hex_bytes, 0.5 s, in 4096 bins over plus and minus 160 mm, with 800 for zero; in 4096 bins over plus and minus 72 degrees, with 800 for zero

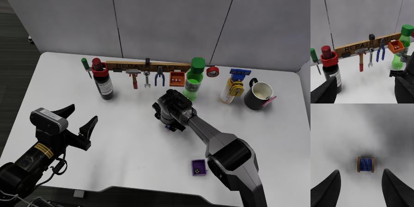R 50 886 374, 1 99 10, 72 6 -69, 46. L -193 596 272, 43 34 84, 89 0 -46, 68. Camera 938, 0 89 46, 100 0 0

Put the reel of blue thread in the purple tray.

7EA7FA9377CA7F17F98998008008008008008004FD
